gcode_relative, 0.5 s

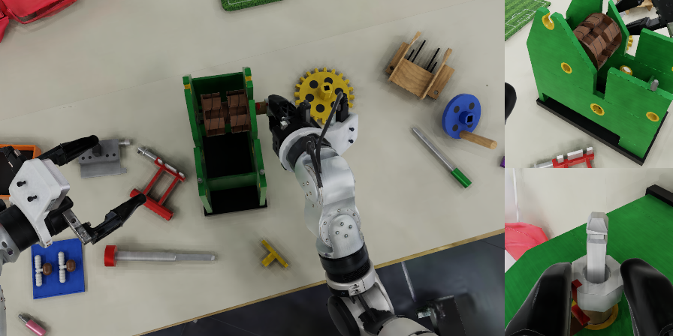R 403 -71 123, 83 13 -55, -56 10 -82, 25. L 341 151 228, 39 -86 -32, -91 -41 0, 81. Camera 149 32 835, 24 -7 -97, -27 -96 0

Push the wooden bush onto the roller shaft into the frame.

T1 G91 G1 X1.9 Y3.6 Z-0.4 A0.1 B-0.1 C0.6 S0.0
T2 G91 G1 X0.0 Y0.0 Z0.0 A0.0 B0.0 C0.0 S81.8
